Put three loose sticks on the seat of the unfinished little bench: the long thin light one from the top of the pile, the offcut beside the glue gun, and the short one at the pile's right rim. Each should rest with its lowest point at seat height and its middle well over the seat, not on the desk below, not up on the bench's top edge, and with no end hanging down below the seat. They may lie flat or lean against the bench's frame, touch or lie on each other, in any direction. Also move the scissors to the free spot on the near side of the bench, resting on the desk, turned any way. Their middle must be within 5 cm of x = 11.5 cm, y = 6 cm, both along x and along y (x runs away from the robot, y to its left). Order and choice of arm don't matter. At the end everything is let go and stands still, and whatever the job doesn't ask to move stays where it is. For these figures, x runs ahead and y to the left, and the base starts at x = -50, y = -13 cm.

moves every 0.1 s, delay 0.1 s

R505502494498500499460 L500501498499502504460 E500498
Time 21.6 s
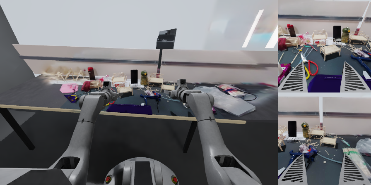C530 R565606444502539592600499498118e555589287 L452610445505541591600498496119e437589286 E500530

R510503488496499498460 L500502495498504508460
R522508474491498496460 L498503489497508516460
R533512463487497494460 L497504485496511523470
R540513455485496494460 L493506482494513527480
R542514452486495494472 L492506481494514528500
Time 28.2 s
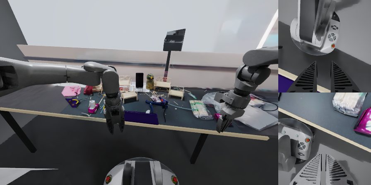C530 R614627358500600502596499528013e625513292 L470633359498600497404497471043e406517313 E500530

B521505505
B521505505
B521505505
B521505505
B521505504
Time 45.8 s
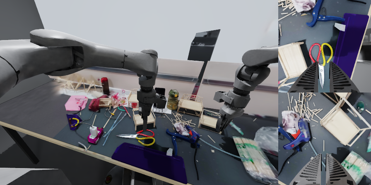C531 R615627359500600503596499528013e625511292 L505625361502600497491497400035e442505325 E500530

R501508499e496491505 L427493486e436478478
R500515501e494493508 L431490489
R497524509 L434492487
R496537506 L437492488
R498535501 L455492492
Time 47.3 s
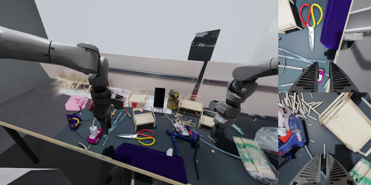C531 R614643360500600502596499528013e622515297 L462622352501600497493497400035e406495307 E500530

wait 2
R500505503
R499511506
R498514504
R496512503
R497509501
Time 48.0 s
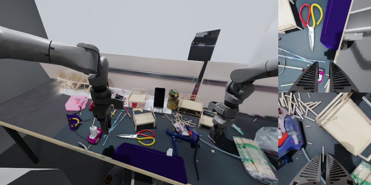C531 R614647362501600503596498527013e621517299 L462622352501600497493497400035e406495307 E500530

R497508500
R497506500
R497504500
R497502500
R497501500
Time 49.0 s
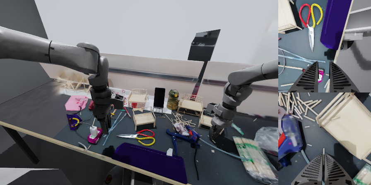C531 R613650363500600502596499527003e620517300 L462622352501600497493497400035e406495307 E500530

hold
R501491499
R500482499
R501464502
R502451502
R501457504
R501469503
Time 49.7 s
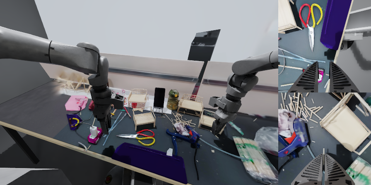C531 R613634362500600501596500527003e621512298 L462622352501600497493497400035e406495307 E500530

R502484501
R502494501
R502499500
hold
hold
hold
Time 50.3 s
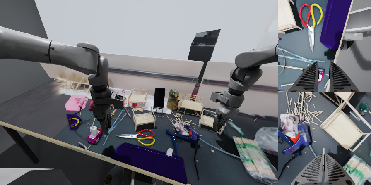C531 R613630362500600501596500527003e621509297 L462622352501600497493497400035e406495307 E500530

hold
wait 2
R497492501500498500500
R494485502500496500500
R475478508501491501500
R458474514502488502500
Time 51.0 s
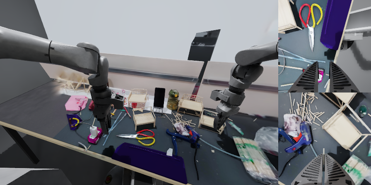C531 R610625363500600501594500533003e619506299 L462622352501600497493497400035e406495307 E500530

R444477519502486502500
R440483519502486502500
R437489518502486502500
R436493517502487503500
R434496517502487503500
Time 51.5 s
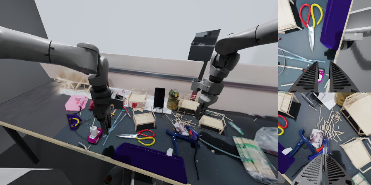C531 R581616373495600505584501555003e610501307 L462622352501600497493497400035e406495307 E500530

R434497517502487503500
R435498518502487503500
R437500518502488502500
R439502518503488502500
R440504517503488502500
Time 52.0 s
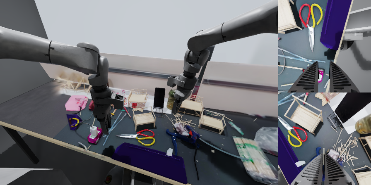C531 R550615382489599508570502572003e594501317 L462622352501600497493497400035e406495307 E500530

R441506516502489502500
R442508516502489502500
R445513515503490502500
R448517513503490502500
R456526511502491502500e470531511
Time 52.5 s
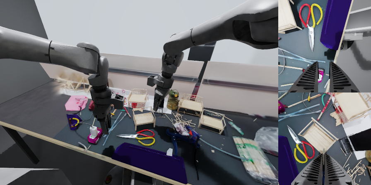C531 R524619391485598511556499583003e578508324 L462622352501600497493497400035e406495307 E500530

R461532509501493501500e473536509
R477535502500496501500
R487532499
R495522501
R497515500
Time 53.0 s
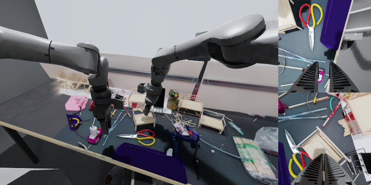C531 R514632394483598511550499587003e570519327 L462622352501600497493497400035e406495307 E500530

R498508500
R499504500
R499502501
R499502501
R499502501
R499502501
hold
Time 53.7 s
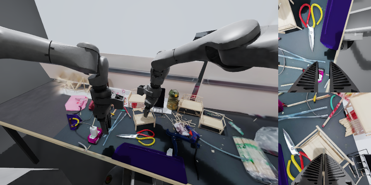C531 R514634394483598511550499587003e569521327 L462622352501600497493497400035e406495307 E500530

hold
hold
hold
R500499500500500500511
R500499500500500500511
R501490500500499500507
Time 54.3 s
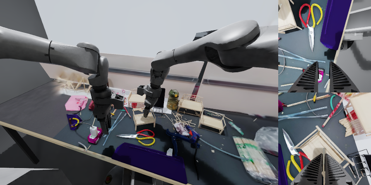C531 R513634394483598511550499587011e570519327 L462622352501600497493497400035e406495307 E500530

R502482500
R518468500500496499500
R534458498500493497500
R549462500500492497500
R558472500500492497500
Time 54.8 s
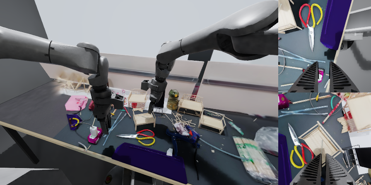C531 R526621393486599509541498591012e578511325 L462622352501600497493497400035e406495307 E500530

R563484499500492497500e541487487
R563490498500492497500e540494486
R562497495498493498500
R563500496498493497500
R559504497499493498500
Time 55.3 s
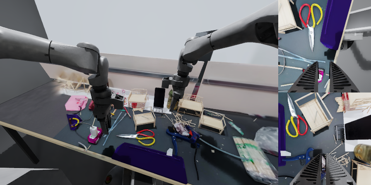C531 R561618392493600505527497596012e595506318 L462622352501600497493497400035e406495307 E500530

R556507496499493498500
R553512496499494498500
R550515498499494498500e521518490
R544524497498495498500e517524493
R538532495498497499500
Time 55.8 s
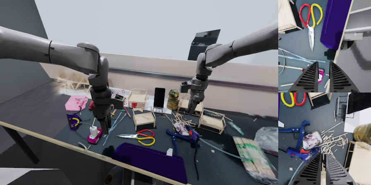C531 R589626391498600503515498599012e605511313 L462622352501600497493497400035e406495307 E500530

R528538496498497500500
R521541496499498500500
R512535497
R505527497
R501514499
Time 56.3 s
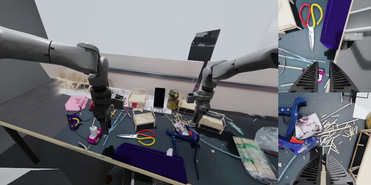C531 R599642389498600501512499599012e607521313 L462622352501600497493497400035e406495307 E500530

R498504500
R497499502
R497499502
R498500502
hold
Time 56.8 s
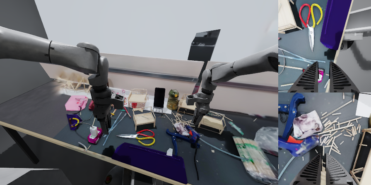C531 R599643389498600501512499599012e607523313 L462622352501600497493497400035e406495307 E500530

hold
hold
R497505499
R495511499
R495512499
R497511499
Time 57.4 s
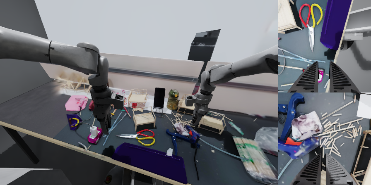C531 R597646389498600501511499599012e606524313 L462622352501600497493497400035e406495307 E500530

R499509499
R499507499
R499505500
R500504500
R500502500
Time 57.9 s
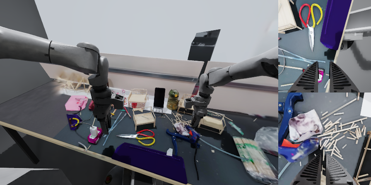C531 R597650389498600501512499599012e606526314 L462622352501600497493497400035e406495307 E500530

hold
R499500500500500500493
R499500500500500500493
hold
hold
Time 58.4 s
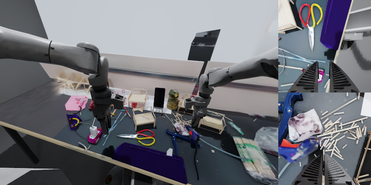C531 R597650389498600501512499599003e606525314 L462622352501600497493497400035e406495307 E500530

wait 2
R500491500
R500482500
R503464501
R503451500
R503456502
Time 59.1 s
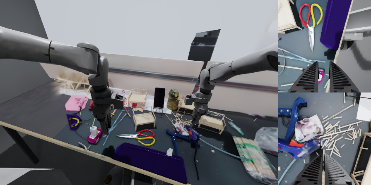C531 R595638389498600501511500599003e607520313 L462622352501600497493497400035e406495307 E500530

R504468503
R505485501e503496497
R505495500
R503500498
R502501498
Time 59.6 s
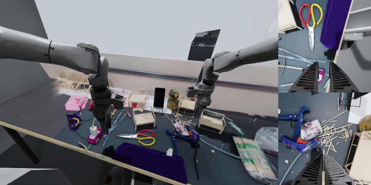C531 R596630390498600502512499599003e609515311 L462622352501600497493497400035e406495307 E500530

R502501499
R502501499
hold
hold
hold
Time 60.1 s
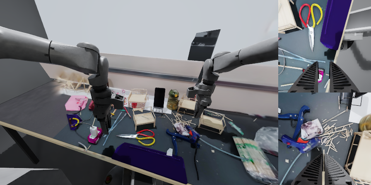C531 R597630389498600501512499599003e608514312 L462622352501600497493497400035e406495307 E500530

hold
R495492500500501500500
R491485500500503500500
R468480501501506502500
R448479501502508503500
R438484501502507503500
R436488501502507503500
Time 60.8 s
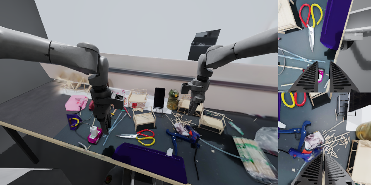C531 R578623389495600503522498597003e604511314 L462622352501600497493497400035e406495307 E500530

R434493500501508503500
R434497498501508502500
R435501496501507502500e474514516
R436502495500506502500e473519515
R441509493499507503500
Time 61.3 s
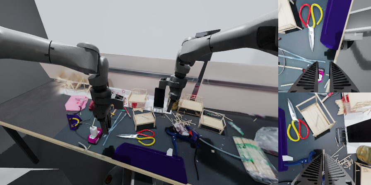C531 R543619389490599507535497593003e591512321 L462622352501600497493497400035e406495307 E500530

R441509495500507503500
R443509496500507502500
R444511496500506502500
R449517497500506502500
R453523497500505502500
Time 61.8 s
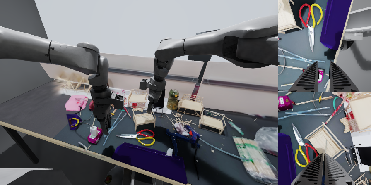C531 R514623389485598510547498588003e575522326 L462622352501600497493497400035e406495307 E500530

R470528497500503502500
R485530497499502501500
R494522499
R496514500
R499507501e500497500
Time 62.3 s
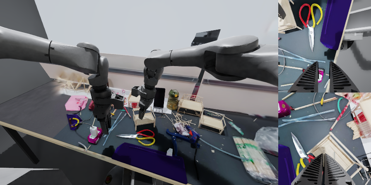C531 R505633388484598510550500586003e567530327 L462622352501600497493497400035e406495307 E500530

R500503501e501494500
R498496505
R499498504
R500499502
hold
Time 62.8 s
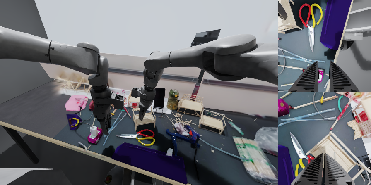C531 R506635388484598510550500586003e566529327 L462622352501600497493497400035e406495307 E500530

hold
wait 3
R500499500500500500511
R500499500500500500511
R501491500500502500507
R502484500500503501500
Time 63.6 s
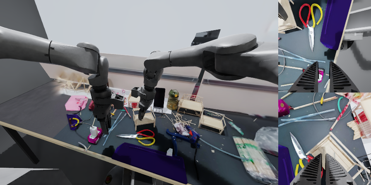C531 R506633388484598510551499586012e568527327 L462622352501600497493497400035e406495307 E500530

R518472503499510500500
R534465506498517500500e519477499
R552473510499521499500e529480497
R563481515500522498500
R567492511499522498500
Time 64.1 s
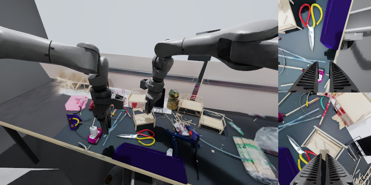C531 R523622391487598512573501568012e577522326 L462622352501600497493497400035e406495307 E500530

R566497510500522499500
R564502510500521499500
R564506510500520499500
R560511510501520500500e527499489
R557515509501519500500e525501489
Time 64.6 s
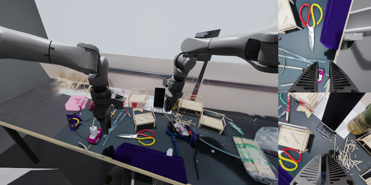C531 R555624394494599515593500536012e592523321 L462622352501600497493497400035e406495307 E500530

R549515512502516500500
R545521510501515500500
R536532504500512500500
R527538502500509500500
R515534500499504500500
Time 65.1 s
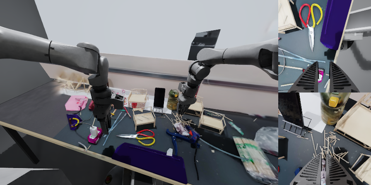C531 R575636399498598518599499514012e600527318 L462622352501600497493497400035e406495307 E500530

R507527499
R501515498
R500506498
R500502499
R500502499
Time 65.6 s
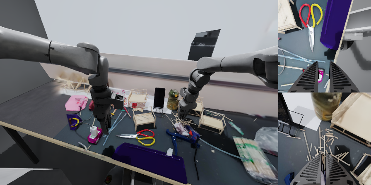C531 R576642399498598517599500513012e599532318 L462622352501600497493497400035e406495307 E500530

R500502499
R500502499
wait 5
R500506501501501500500
R501511501
R501512500
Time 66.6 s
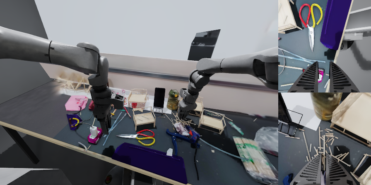C531 R576644399499598518599499512012e599533318 L462622352501600497493497400035e406495307 E500530

R501511500
R501509500
R501508500
R501505500
R501504500
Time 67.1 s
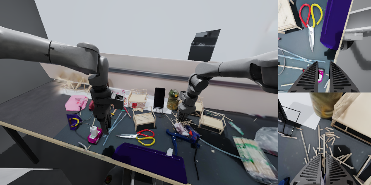C531 R576648399498598518599499512012e599535318 L462622352501600497493497400035e406495307 E500530

R501502500
hold
R501500500500501500494
R501500500500501500494
hold
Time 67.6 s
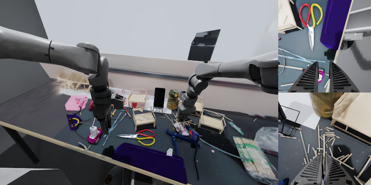C531 R577649399499598518599499512003e598535318 L462622352501600497493497400035e406495307 E500530

hold
hold
hold
R500491502
R500482505
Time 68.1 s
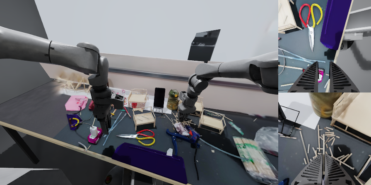C531 R577648399499598518599499511003e599534318 L462622352501600497493497400035e406495307 E500530

R500463505
R498449504
R498454504
R499466504
R499481502
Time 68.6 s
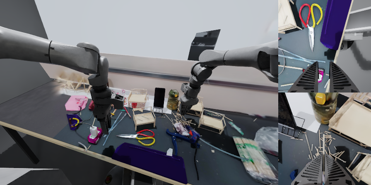C531 R577631399499598517599499511003e600527318 L462622352501600497493497400035e406495307 E500530

R498491502
R498496501
R498496502
R498496502
R498496502
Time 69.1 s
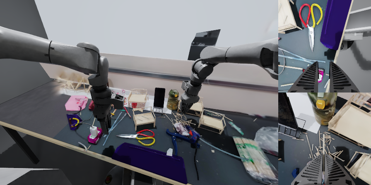C531 R577630400499598518599499511003e600526318 L462622352501600497493497400035e406495307 E500530

R498497501
R499498501
hold
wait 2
R496491500500497499500
R492483499500493499500
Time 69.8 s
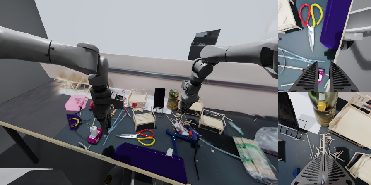C531 R576628400499598518599499513003e599524318 L462622352501600497493497400035e406495307 E500530

R470477494499484499500
R451476489499477499500
R435482486499474500500
R432489485499474500500
R431496483499475500500e472485510
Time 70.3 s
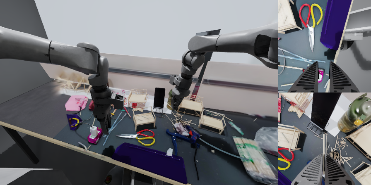C531 R553618395493599515588499548003e591518321 L462622352501600497493497400035e406495307 E500530

R431499483499475500500e470485509
R434501489501476500500
R436507489501477500500
R444518490500479501500
R449528491500481501500
